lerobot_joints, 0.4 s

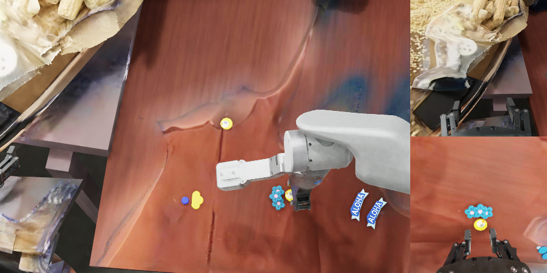R joints 66 46 -98 -102 18 59 46, 344 -171 38, -1 0 -100, 100 -9 -1, 29. L joints 4 15 -21 -116 13 54 -51, 464 314 201, 78 -23 -57, -29 -96 -1, 70. Camera 119 36 1151, 30 -6 -95, -19 -98 0
{"right_j1.pos": 66.1, "right_j2.pos": 45.6, "right_j3.pos": -98.2, "right_j4.pos": -101.7, "right_j5.pos": 18.2, "right_j6.pos": 59.0, "right_j7.pos": 45.7, "right_grip.pos": 41, "left_j1.pos": 3.8, "left_j2.pos": 15.2, "left_j3.pos": -20.8, "left_j4.pos": -116.5, "left_j5.pos": 12.8, "left_j6.pos": 54.1, "left_j7.pos": -51.4, "left_grip.pos": 100}

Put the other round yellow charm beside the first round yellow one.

{"right_j1.pos": 64.7, "right_j2.pos": 44.8, "right_j3.pos": -98.1, "right_j4.pos": -100.2, "right_j5.pos": 17.9, "right_j6.pos": 58.2, "right_j7.pos": 44.6, "right_grip.pos": 42, "left_j1.pos": 3.8, "left_j2.pos": 15.2, "left_j3.pos": -20.8, "left_j4.pos": -116.5, "left_j5.pos": 12.8, "left_j6.pos": 54.1, "left_j7.pos": -51.4, "left_grip.pos": 100}
